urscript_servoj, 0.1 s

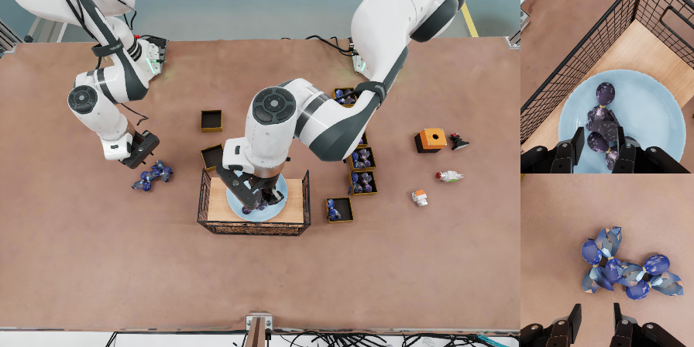R joints 12 6 4 -145 0 152 -39, 439 -402 76, 0 0 -100, 82 -58 0, 38. L joints -31 48 -17 -57 15 111 3, 626 13 239, 12 -10 -99, -76 -65 -3, 40. Camera 825 29 934, -35 -2 -94, 0 100 -2
servoj([0.2033, 0.1116, 0.0686, -2.5376, -0.0024, 2.6512, -0.6747]) # right
rq_move(145) # right
servoj([-0.5403, 0.8331, -0.3025, -0.9914, 0.2588, 1.9434, 0.0588]) # left
rq_move(140) # left

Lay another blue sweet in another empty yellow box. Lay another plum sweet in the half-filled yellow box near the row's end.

servoj([0.2076, 0.1373, 0.0694, -2.5297, -0.0082, 2.6692, -0.6631]) # right
rq_move(146) # right
servoj([-0.5390, 0.8323, -0.3027, -0.9915, 0.2582, 1.9427, 0.0578]) # left
